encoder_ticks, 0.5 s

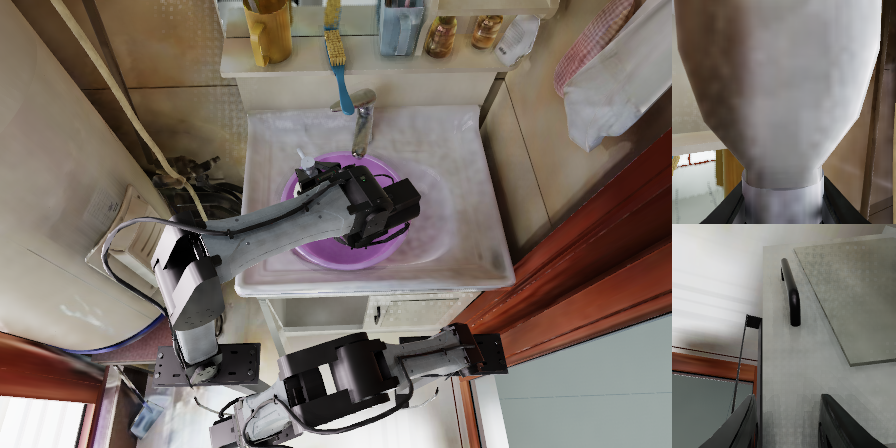R joints 106 140 79 -40 4 -1, -84 91 -133, 12 -15 -98, 95 31 7, 31. L joints -63 105 95 -85 -70 85, 289 26 254, 83 45 -34, -47 88 2, 31. Camera -124 -14 847, 46 -1 -89, -4 -100 -1
3253,3638,2949,1592,2096,2033,31,1326,3248,3125,1081,1247,3013,31

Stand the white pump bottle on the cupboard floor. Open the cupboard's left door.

3279,3442,2760,1633,2089,2155,32,1361,3241,3116,1087,1246,3021,0
